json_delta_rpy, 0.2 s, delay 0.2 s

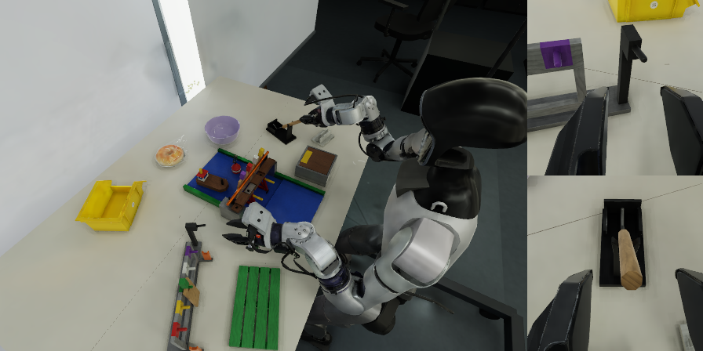R 359 -261 152, 79 -30 -53, -34 -94 1, 42. L 356 209 143, 94 23 -26, 24 -97 2, 26. Camera 143 435 701, 31 -56 -77, -88 -48 0

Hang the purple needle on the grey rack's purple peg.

{"left": {"position": {"x": 5.6, "y": -29.3, "z": -3.2}, "rotation": {"roll": 0.1, "pitch": -1.0, "yaw": -2.6}, "grip": 0.33}}
